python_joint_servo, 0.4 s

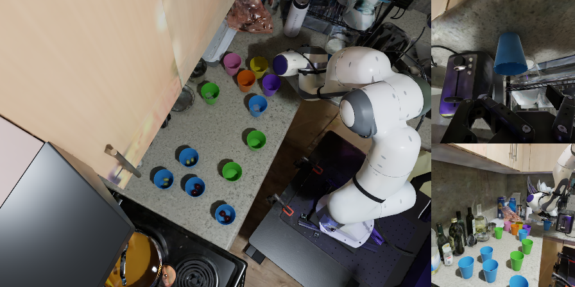R joints -40 24 3 -122 -81 131 137, 395 -472 138, -24 -74 -63, 95 -32 1, 87. Camera 285 389 1424, 17 -22 -96, -79 -61 0
arm.servo_j([-0.696, 0.427, 0.054, -2.129, -1.421, 2.280, 2.389])
arm.gripper.move(0.087)

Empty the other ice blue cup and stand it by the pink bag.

arm.servo_j([-0.616, 0.355, 0.121, -2.232, -1.353, 2.213, 2.429])
arm.gripper.move(0.088)
